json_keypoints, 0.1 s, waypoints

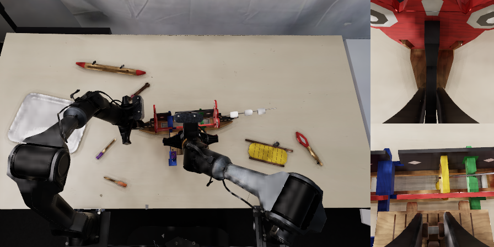R 279 -27 95, 54 3 -84, 7 -100 1, 20. L 323 140 55, 4 -50 -87, -100 -9 1, 9. Camera 7 2 933, 34 -2 -94, 0 -100 2
{"right": {"points": [214.3, -30.6, 196.3, 277.5, -6.9, 95.1, 280.3, -46.4, 95.3]}, "left": {"points": [318.8, 199.5, 158.6, 308.8, 138.6, 54.7, 337.6, 141.2, 54.4]}}

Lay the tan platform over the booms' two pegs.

{"right": {"points": [214.1, -30.8, 196.6, 278.2, -16.0, 95.7, 279.7, -35.9, 95.7]}, "left": {"points": [318.6, 200.1, 159.2, 312.7, 138.9, 55.6, 332.6, 140.7, 55.3]}}
